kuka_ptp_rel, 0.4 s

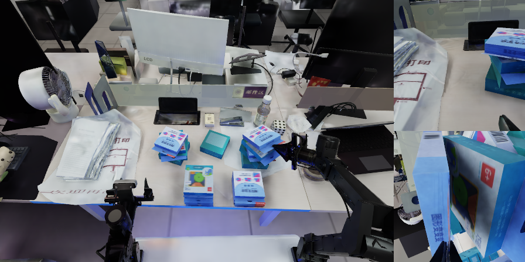R joints -14 79 46 -6 -53 63, 367 -252 174, 64 66 -40, -36 -20 -91, 2. L joints 4 1 1 -6 0 5, 244 313 142, 99 5 -15, 4 -100 -7, 88. Camera -99 62 858, 63 1 -77, -1 -100 -2

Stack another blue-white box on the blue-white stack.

R: PTP_REL {A1 -2.48, A2 -10.66, A3 -1.01, A4 4.14, A5 -1.66, A6 9.39}
R: GRIP(0.0)
